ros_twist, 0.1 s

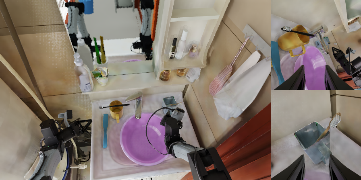R 423 -270 126, 90 -32 -29, -39 -89 -22, 37. L 390 182 197, 57 -79 -22, -35 -47 81, 31. Camera -26 2 958, 61 -8 -79, -13 -99 0

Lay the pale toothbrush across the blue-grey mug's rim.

right_twist: {linear: {x: 0.039, y: 0.030, z: 0.025}, angular: {x: 0.44, y: 0.04, z: -0.87}}
right_gripper: {position: 0.038}
left_twist: {linear: {x: 0.000, y: 0.000, z: 0.000}, angular: {x: 0.00, y: 0.00, z: 0.00}}
left_gripper: {position: 0.030}
